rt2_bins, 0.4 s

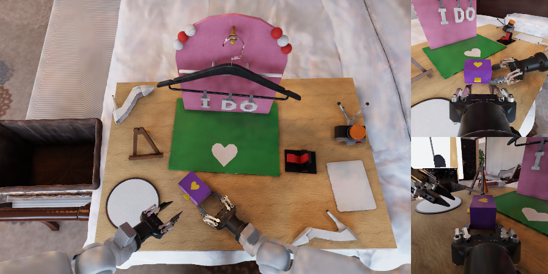R 374 85 85, 54 76 -35, 81 -58 0, 62. L 322 169 140, 65 -49 -58, -60 -80 1, 45. Camera 167 26 1077, 40 8 -91, 14 -99 -2

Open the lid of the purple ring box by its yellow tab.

0 128 128 128 128 128 128 130 144 119 114 128 129 125 144
